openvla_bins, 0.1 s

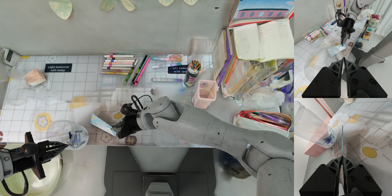R -140 124 821, -77 28 57, 39 -50 77, 3. L -276 159 683, 66 -12 74, 48 83 -29, 5. Camera 853, -6 -31 -95

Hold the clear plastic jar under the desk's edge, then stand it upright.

131 126 129 125 127 128 0 128 124 129 128 128 128 0
